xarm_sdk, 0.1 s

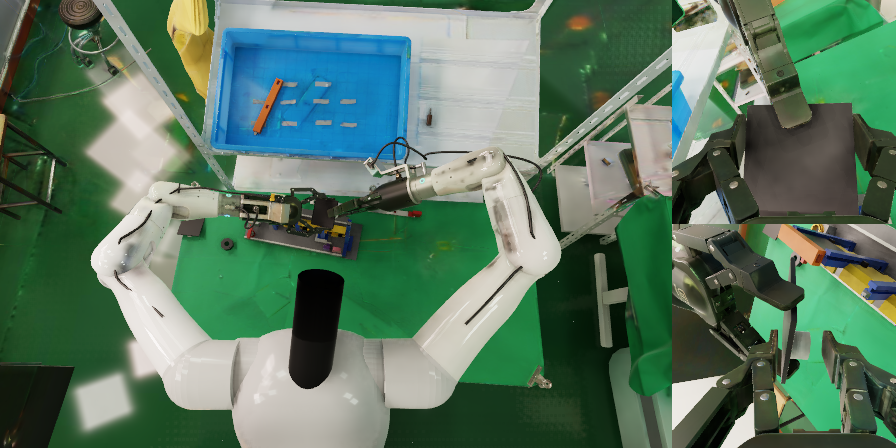R 395 -51 320, -3 78 -62, 25 -60 -76, 34. L 393 -39 318, -1 -97 -25, -91 11 -39, 77. Camera 40 -42 1347, 30 -1 -95, -1 -100 1
right.set_servo_cartesian([394.8, -51.3, 319.8, -129.2, -10.5, 10.4])
right.set_gripper_position(305)
left.set_servo_cartesian([392.8, -38.6, 318.4, -122.7, -62.3, -150.8])
left.set_gripper_position(684)

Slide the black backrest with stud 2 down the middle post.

right.set_servo_cartesian([393.9, -45.8, 314.9, -129.1, -10.3, 10.4])
right.set_gripper_position(303)
left.set_servo_cartesian([393.0, -38.7, 318.6, -122.6, -62.3, -150.7])
left.set_gripper_position(323)
